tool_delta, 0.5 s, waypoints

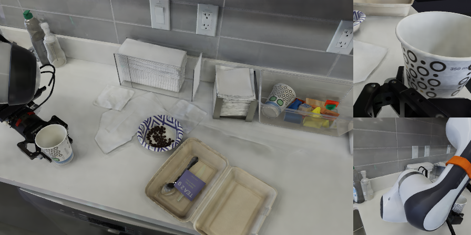R -354 690 458, 80 33 -51, -54 0 -84, 81. Camera 735, 0 76 65, 100 0 0

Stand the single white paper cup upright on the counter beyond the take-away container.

R568500477500499500501
